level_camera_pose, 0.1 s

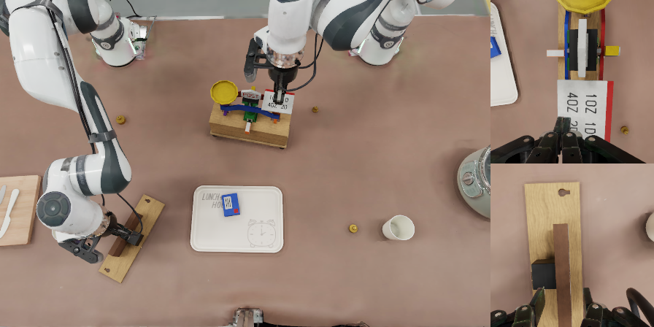R -409 960 125, -1 100 2, -91 -2 42, 43. L 85 785 472, 0 99 -10, 16 10 98, 0. Camera 1050, -2 94 33, 100 2 0
R398740281499600502409498542043 L521696368500599490516510598000

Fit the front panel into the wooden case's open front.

R398746279500600500409500542044
